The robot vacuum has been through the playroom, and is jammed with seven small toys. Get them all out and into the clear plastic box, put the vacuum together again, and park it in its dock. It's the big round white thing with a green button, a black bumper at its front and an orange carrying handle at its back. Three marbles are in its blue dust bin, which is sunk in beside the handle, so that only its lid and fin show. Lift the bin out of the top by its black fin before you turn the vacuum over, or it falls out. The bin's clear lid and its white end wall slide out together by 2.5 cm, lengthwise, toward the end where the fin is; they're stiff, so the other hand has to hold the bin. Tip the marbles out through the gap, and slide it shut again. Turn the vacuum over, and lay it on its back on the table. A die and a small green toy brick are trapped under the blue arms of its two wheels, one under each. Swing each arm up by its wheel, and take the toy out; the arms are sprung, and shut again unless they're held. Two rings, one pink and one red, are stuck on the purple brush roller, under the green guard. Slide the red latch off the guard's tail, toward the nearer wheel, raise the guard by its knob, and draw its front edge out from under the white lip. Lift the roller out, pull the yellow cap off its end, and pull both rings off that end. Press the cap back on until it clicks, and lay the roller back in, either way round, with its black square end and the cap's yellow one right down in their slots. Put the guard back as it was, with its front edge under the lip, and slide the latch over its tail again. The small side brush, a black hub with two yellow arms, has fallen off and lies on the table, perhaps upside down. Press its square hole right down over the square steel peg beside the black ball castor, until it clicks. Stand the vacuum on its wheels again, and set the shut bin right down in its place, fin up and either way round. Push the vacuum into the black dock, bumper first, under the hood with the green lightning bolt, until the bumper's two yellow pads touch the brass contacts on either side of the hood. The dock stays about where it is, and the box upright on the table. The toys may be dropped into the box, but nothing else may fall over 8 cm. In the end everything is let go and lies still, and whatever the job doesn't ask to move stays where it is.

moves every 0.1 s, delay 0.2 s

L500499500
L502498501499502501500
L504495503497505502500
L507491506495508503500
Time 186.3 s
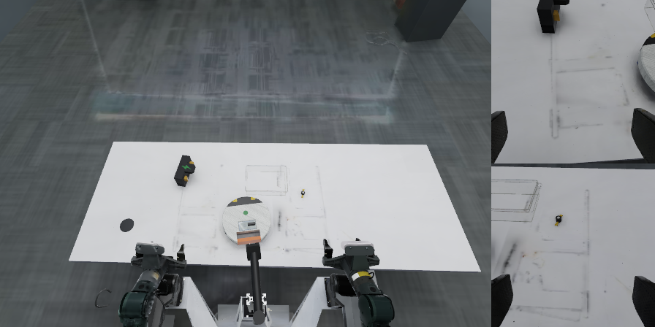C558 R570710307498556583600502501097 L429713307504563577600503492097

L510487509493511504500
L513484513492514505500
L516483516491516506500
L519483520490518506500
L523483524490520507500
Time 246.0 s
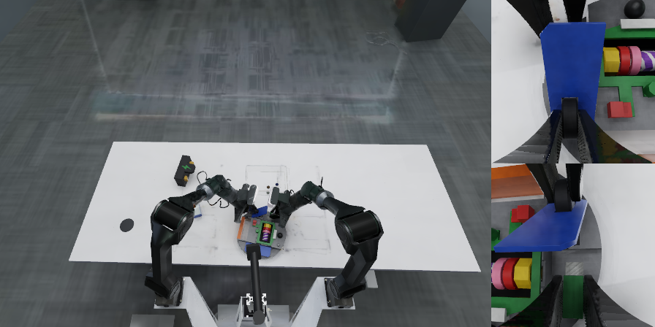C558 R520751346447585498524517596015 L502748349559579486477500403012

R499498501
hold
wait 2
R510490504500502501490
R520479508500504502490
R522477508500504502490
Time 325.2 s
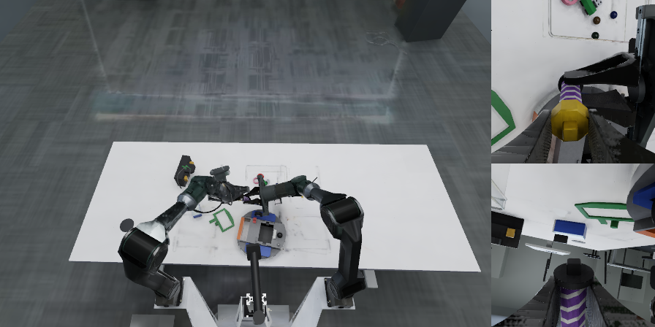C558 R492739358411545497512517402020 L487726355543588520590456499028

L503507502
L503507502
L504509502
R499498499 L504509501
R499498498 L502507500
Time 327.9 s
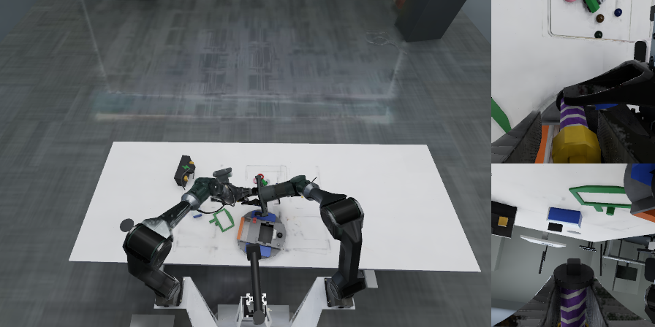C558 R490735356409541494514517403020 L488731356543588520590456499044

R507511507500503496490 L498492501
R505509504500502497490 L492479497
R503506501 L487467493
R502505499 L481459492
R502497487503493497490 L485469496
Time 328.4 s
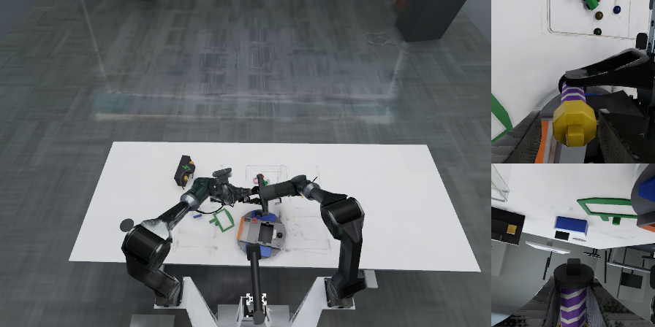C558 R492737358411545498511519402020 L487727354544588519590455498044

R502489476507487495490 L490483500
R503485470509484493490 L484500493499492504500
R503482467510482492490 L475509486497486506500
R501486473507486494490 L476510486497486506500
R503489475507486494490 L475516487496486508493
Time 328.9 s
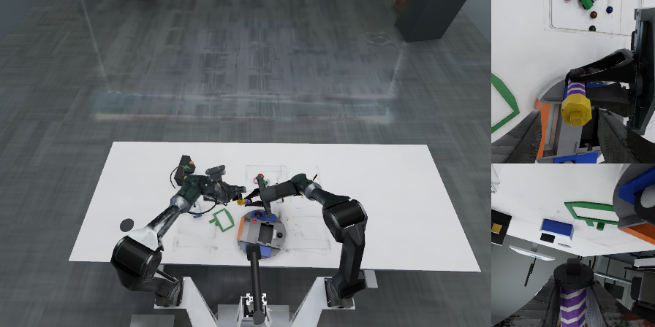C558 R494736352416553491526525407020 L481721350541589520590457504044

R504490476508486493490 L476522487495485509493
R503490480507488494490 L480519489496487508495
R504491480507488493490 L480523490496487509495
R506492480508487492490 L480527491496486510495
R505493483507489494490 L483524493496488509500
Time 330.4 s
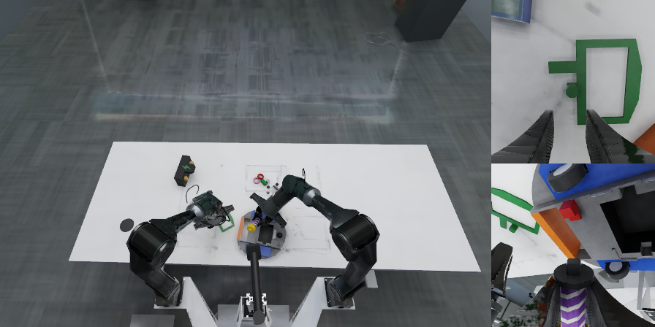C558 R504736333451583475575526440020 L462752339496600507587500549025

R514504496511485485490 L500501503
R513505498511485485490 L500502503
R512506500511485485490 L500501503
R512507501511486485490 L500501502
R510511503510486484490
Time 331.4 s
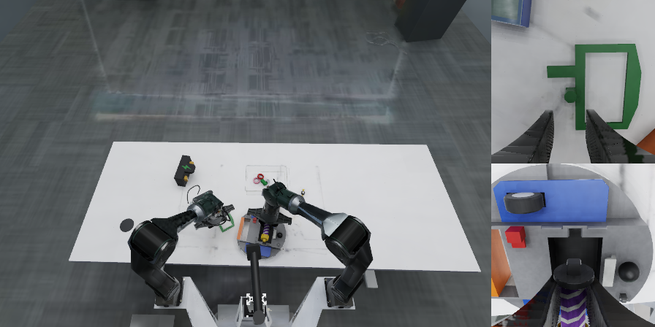C558 R514744332495599486597502477020 L462752340495600508587500549025

R497508501501498499490
R498510501
R498510500502498499490
R498507500
R498504500
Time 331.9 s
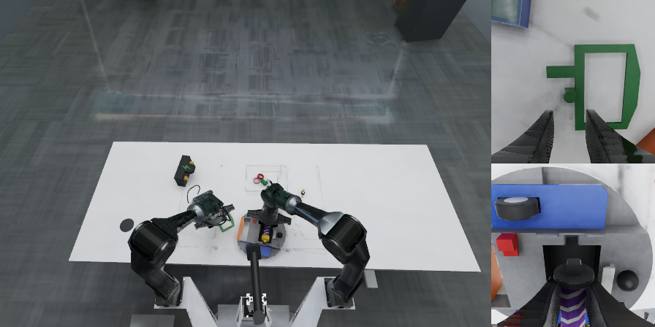C558 R514747332497599486598500478020 L462752340495600508587500549025

R498502500
R498502499
R498502499
hold
hold
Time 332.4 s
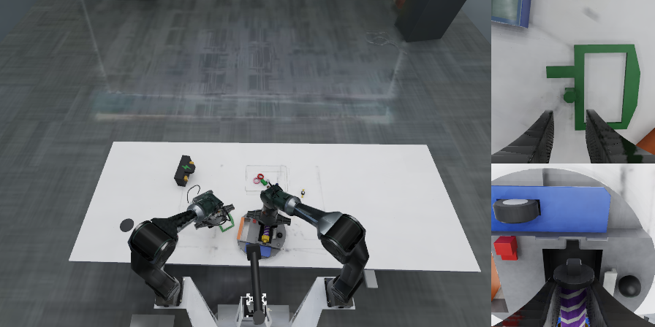C558 R513748332497599487598500479020 L462752340495600508587500549025

hold
hold
R501504501 L499508501
R502508503500502500490 L498516502
R502509503 L497523502
R501509503 L495526501
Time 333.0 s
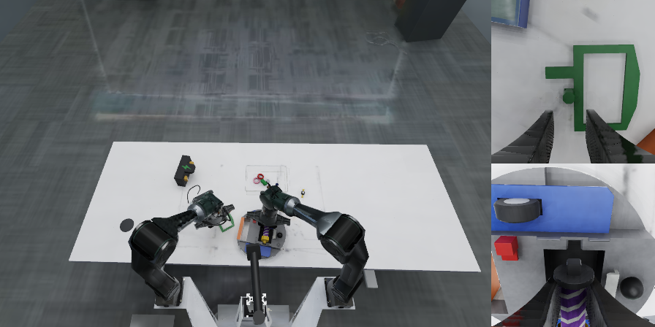C558 R513749332498599488598500480020 L462754341496600509587499549025

R501506505 L495522499
R502503507 L495518499
R502501506 L495511498
R501499505 L494506498
R500500503 L494505497
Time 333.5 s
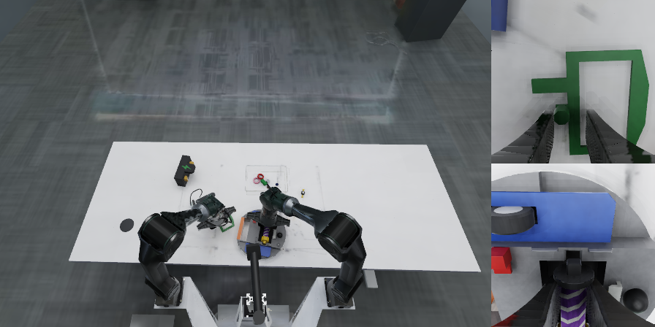C558 R514752332498599487598499478020 L463761342496599509588499548025

R500502503501500500490 L494505497
R500503503 L494506497
R500503502 L494506497
R500504501501500500490 L495503497
R500504501 L498500499
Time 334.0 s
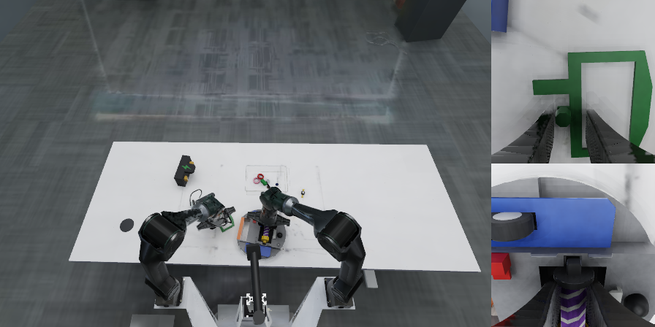C558 R514753333498599488598499479020 L462762341496600509588499548025

R501504501 L499499500499500501476
R501504501502500500490 L500499500499500501476
R501504501 L500499500499500500489
R501505501502500499490 L501499501500500500490
R501503501503500499490 L501490501500500500490
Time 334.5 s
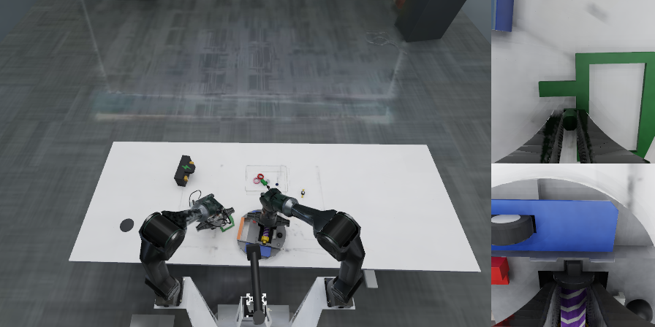C558 R514754333498599489598500479020 L461763341496600509587500549011

R501503501503501499490 L501483500500500500490
R501502501 L501479500
R501501501502501500490 L502479501
L502481501
R501500501502500500490 L502484501
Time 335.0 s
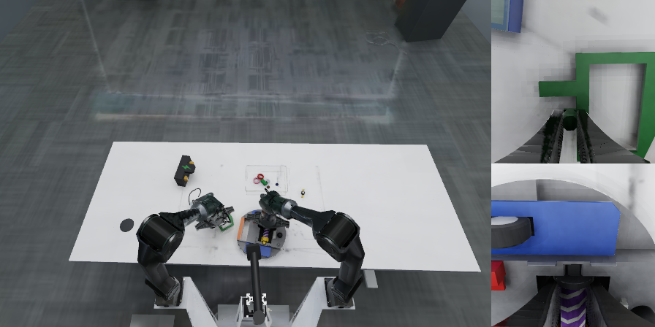C558 R514756333499600492598499479020 L461758341494600508587501549011

L502485501
R501500501502500500490 L503486501
L503486501
R501501501504500499490 L503489500
R501502501506500499490 L503492500
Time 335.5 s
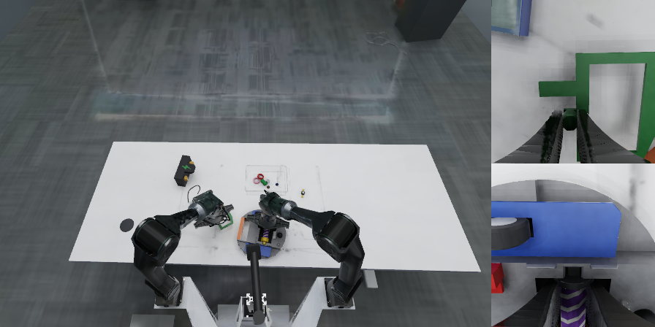C558 R514757333499600494598500479020 L461754341494599508587502548011

R501501501505501499490 L503494500
L503495501
L503495500
L503496501
L502497500
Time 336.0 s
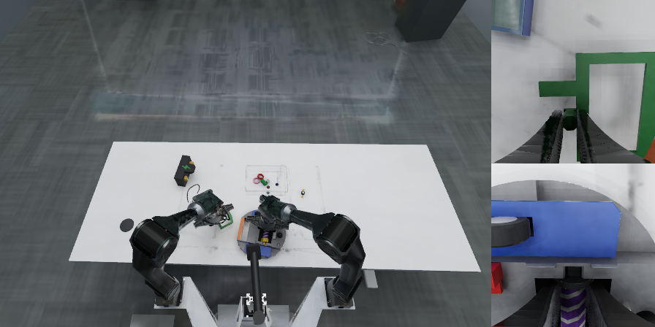C558 R514757333501600499598499479020 L461753341494599508587501548011

hold
hold
hold
hold
R500500500500500500514
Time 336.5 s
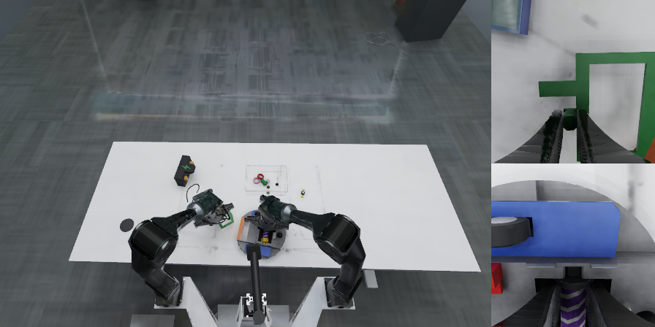C558 R514757333500600499598499479020 L461752341495600509587500549011

R500500500500500500511
R500500500500500500509
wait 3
R503480506 L509481501505505497490
R507460513501500501500 L518462502510509494490
R513461525502501502500 L524456501511512493490
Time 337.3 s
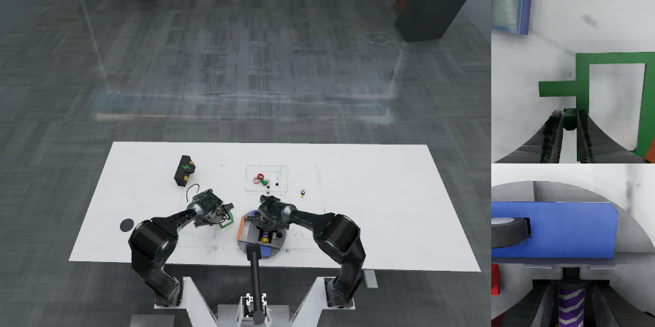C558 R514757333501600499598499478030 L461751342496599510588499548011

R519472533503501502500 L526460501510513494490
R523486537503501501500 L525467499508512496490
R516492526 L517478499505509498490
R518494526 L518482498504509499490
R521496528501500500500 L522482498504511499490
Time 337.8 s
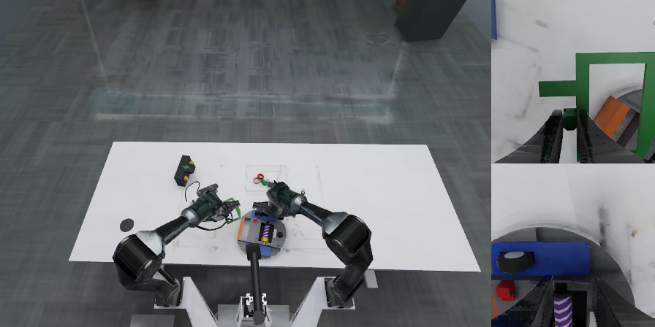C558 R521746345498600504597503475030 L471735342507597522593486533011

R526497534501500499500 L527479497504514499490
R520499525 L520484499504511499490
R521500523500500499500 L520489497502511501490
R525501524500500499500 L523493495501512502490
R531502529501500498500 L527494494500514503490
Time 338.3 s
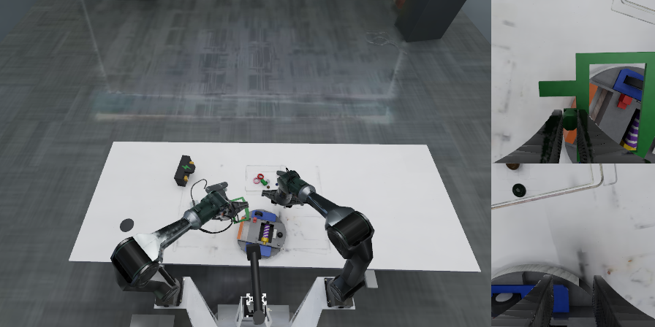C558 R529744355498600506597504474030 L479729340512596524597483520011

R523502522 L520499496500510503490
R524503521 L518505495499510505490
R528504522499499498500 L520510493498511507490
R534505526499500498500 L524512492497513508490
R526504519 L517510495498510506490
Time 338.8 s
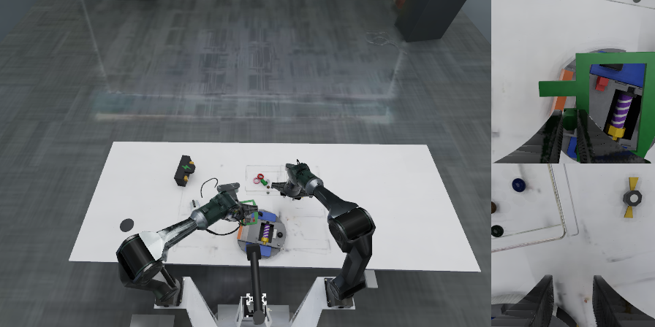C558 R540745365499600507596503473030 L488727337512597521599486505011

R527505517 L515514495498510507490
R530507517499500498500 L516518493497510508490
R535509520 L519522491496511509490
R527507516 L514518494498509508490
R515504509 L512521495498508508490
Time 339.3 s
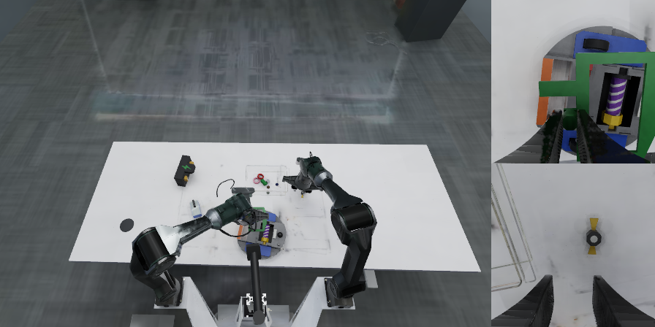C558 R553748372501600507596501471030 L496732333508598516599494492011

R505502504 L510523495497507508490
R501501502 L510524496497507508490
L508522496498506507490
L506518497498505506490
L504515498499504504490
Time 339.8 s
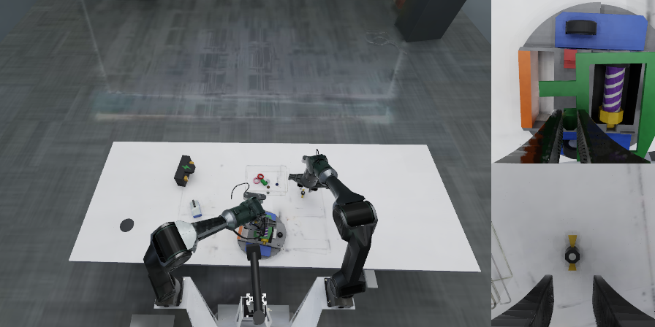C558 R557749374501600506596500471030 L501740331500599511599502483011

L502514500500503503490
L501513501501502502490
L501514501
L501515501
L500516500
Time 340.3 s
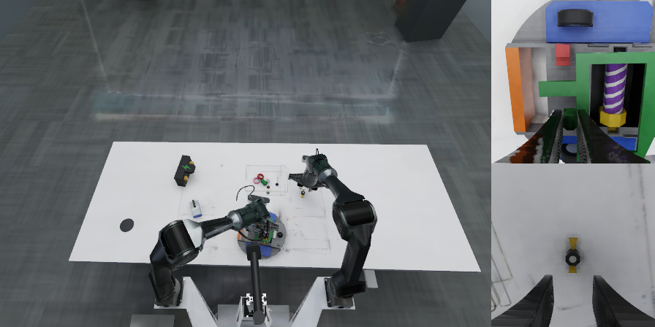C558 R557749374501600506596500472030 L502743330498600510598504481011

L499513500
L499510500
L499508500
L499507500
L499507501
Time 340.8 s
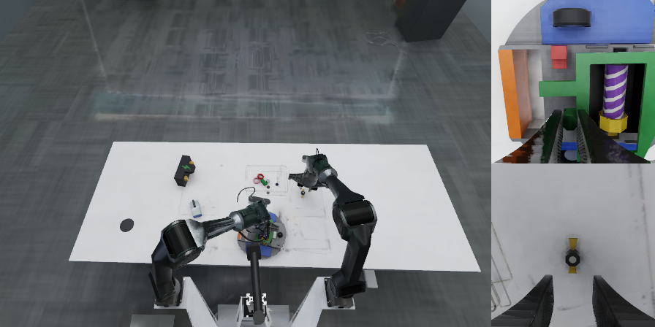C558 R557749374501600506596500472030 L502745330497599510598504480011

L499507501
L499506500
L499504500
L499502500
hold
hold
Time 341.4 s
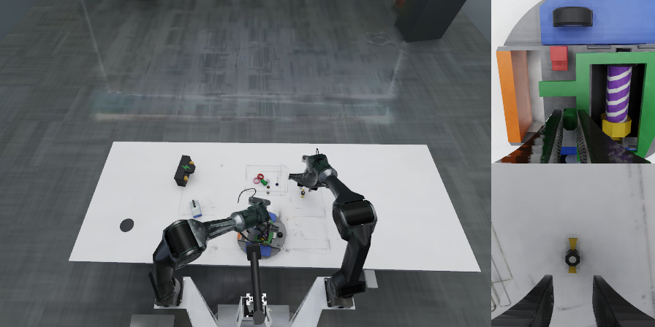C558 R557749374501600506596500472030 L502747330496599511598506479011

hold
R500508501 L500504500
R500517503 L501507500
R500523503 L501510501499500501490
R500527503 L501511501
R500527503 L501507501
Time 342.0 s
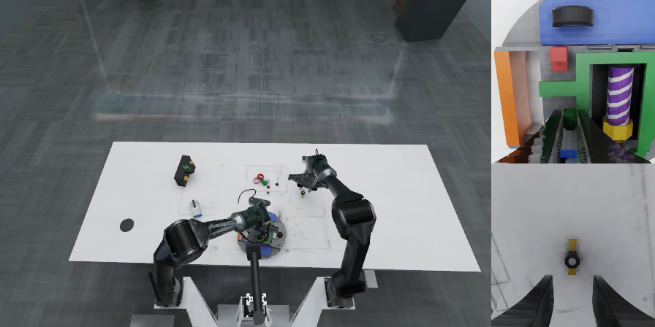C558 R557752375502600505596500472030 L502749330496599510598506480011

R500526503 L501503501
R501520503
R501515502
R501509501 L500500500500500500514
R500505501 L500500500500500500508
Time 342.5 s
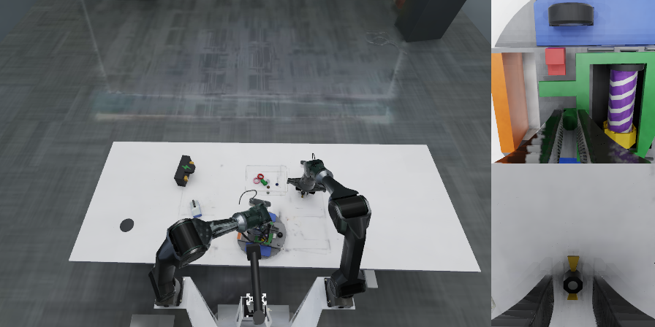C558 R557761375501600505596500472030 L502751330495599510598507479011

R500503500 L500500500500500500505
R500502500
R500502500
R500502500
hold
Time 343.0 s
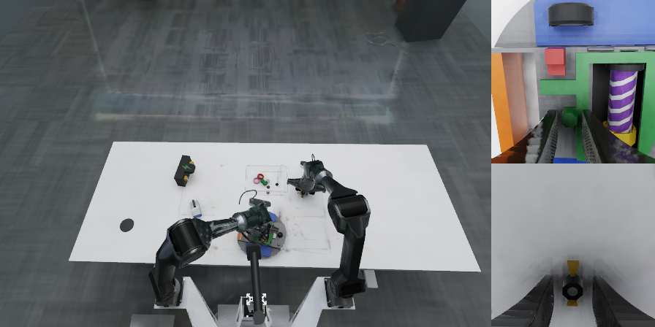C558 R557762376501600505596500472030 L502751330495599510598507479019

L502500500
L504500499
L506500499
L508499499
L510497499
